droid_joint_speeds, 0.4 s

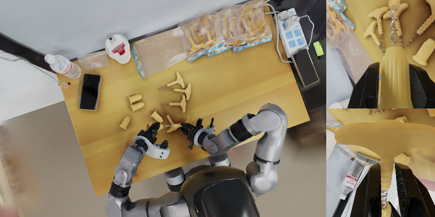R joints -118 -44 111 -48 -70 -12 52, 218 19 141, 52 45 -73, -84 40 -36, 12. L joints -21 70 2 -33 -1 -7 -70, 243 108 179, 36 -59 -73, -58 48 -67, 25. Camera 271 85 978, 4 -2 -100, -33 -94 1

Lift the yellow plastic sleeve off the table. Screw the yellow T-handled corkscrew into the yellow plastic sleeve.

[0.04, 0.04, -0.15, 0.07, 0.08, -0.11, 0.02, 1.00, 0.00, 0.00, 0.00, 0.00, 0.00, 0.00, 0.00, 1.00]
